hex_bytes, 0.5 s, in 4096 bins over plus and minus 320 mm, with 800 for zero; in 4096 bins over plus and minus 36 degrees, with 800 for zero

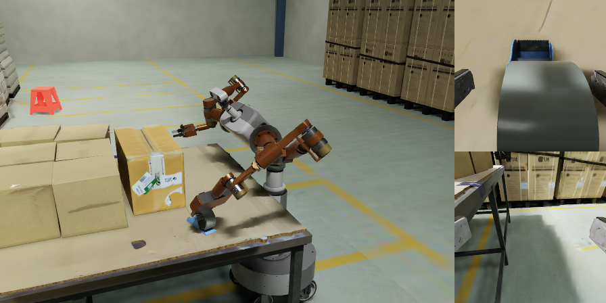R -375 855 2705, -96 18 -21, -21 0 98, 84. L -108 821 1512, -39 77 51, 79 0 61, 84. Base. Camera 901, 0 34 94, 100 0 0

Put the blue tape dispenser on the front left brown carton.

80080080080080080000F7FC81B8CD8088017CE0148008007FD
